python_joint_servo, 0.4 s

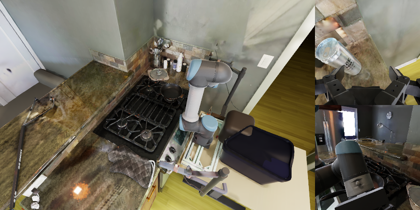R joints -252 -81 129 -178 -104 38, 240 -510 132, -5 -67 -74, -91 34 -25, 85. Camera 33 706 1072, 31 -57 -76, -88 -47 0
arm.servo_j([-4.402, -1.411, 2.253, -3.109, -1.824, 0.670])
arm.gripper.move(0.085)

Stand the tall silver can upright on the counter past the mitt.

arm.servo_j([-4.257, -1.325, 2.202, -3.333, -1.967, 0.328])
